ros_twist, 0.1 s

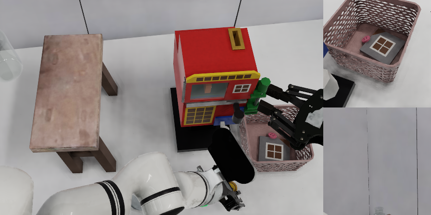R 343 -102 372, 64 77 -7, 77 -64 0, 24. L 314 -88 52, 21 -49 -85, -93 -36 -2, 29. Camera 109 81 834, 46 -6 -88, -12 -99 0

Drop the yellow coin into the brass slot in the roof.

right_twist: {linear: {x: 0.000, y: 0.000, z: 0.000}, angular: {x: 0.00, y: 0.00, z: 0.00}}
right_gripper: {position: 0.024}
left_twist: {linear: {x: 0.046, y: 0.005, z: 0.104}, angular: {x: -0.26, y: -0.53, z: -0.43}}
left_gripper: {position: 0.015}
